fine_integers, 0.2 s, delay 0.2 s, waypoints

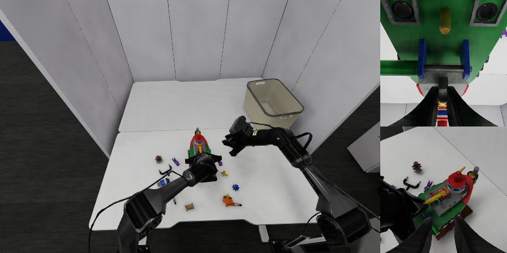R 370 -83 343, 43 62 -66, 82 -58 -1, 24. L 376 18 197, 63 3 -78, -5 100 -1, 10. Camera -45 70 929, 65 0 -76, -3 -100 -3
36963,-8251,34292,-22724,-11694,-10252,2378,37604,1813,19687,-645,24603,148,963

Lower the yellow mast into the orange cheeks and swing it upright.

36997,-8219,34353,-22731,-11677,-10308,2489,39736,1983,23354,-616,23258,240,698
